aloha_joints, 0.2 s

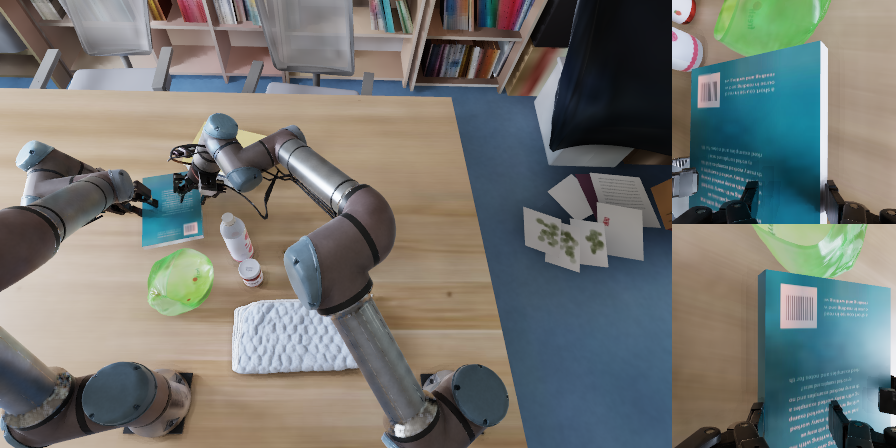R joints 127 -36 53 -120 -63 27, 544 359 85, -12 48 -87, -20 85 49, 55. L joints 103 -72 112 -129 -120 1, 513 483 82, 10 -48 -87, -21 84 -50, 55. Camera -88 -49 1037, 50 -2 -86, 0 -100 2
[1.805, -1.259, 1.960, -2.254, -2.086, 0.014, 0.63, 2.211, -0.624, 0.933, -2.090, -1.094, 0.467, 0.63]

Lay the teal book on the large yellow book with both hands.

[1.802, -1.301, 1.933, -2.190, -2.093, 0.013, 0.62, 2.215, -0.647, 0.906, -2.046, -1.089, 0.467, 0.62]
